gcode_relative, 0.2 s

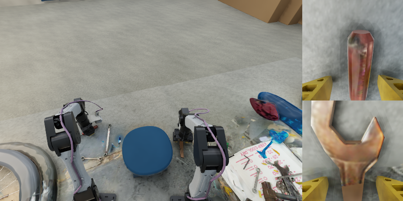R 322 -214 12, 1 0 -100, -4 -100 0, 55. L 376 374 13, 1 1 -100, -75 -66 -2, 52. Camera -88 -35 837, 67 1 -75, 3 -100 1

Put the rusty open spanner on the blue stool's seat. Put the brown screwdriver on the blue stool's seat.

T1 G91 G1 X0.0 Y0.0 Z0.0 A0.0 B0.0 C0.0 S54.5
T2 G91 G1 X-0.5 Y0.7 Z0.1 A0.0 B0.1 C0.0 S51.4
